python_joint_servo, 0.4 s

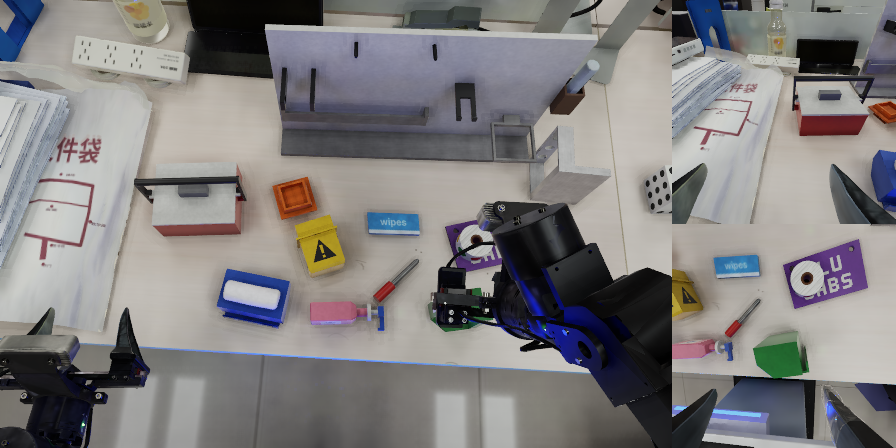R joints 31 82 75 -63 2 28, 279 -156 167, 26 12 -96, 2 -99 -12, 79. L joints 0 3 1 -11 -3 -1, 238 311 117, 96 5 -26, 6 -100 1, 88. Camera 162 13 759, 31 1 -95, 5 -100 1
right.servo_j([0.533, 1.434, 1.300, -1.106, 0.040, 0.492])
right.gripper.move(0.079)
left.servo_j([0.003, 0.046, 0.012, -0.184, -0.049, -0.023])
left.gripper.move(0.088)

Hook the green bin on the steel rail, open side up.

right.servo_j([0.593, 1.489, 1.227, -1.028, 0.120, 0.347])
right.gripper.move(0.080)
